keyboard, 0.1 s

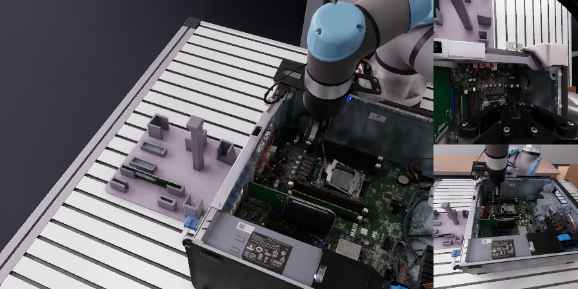R 200 717 632, 11 97 23, 43 -25 87, 12. Camera 828, 0 77 64, 100 0 0

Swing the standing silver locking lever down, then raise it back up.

> f1 w1
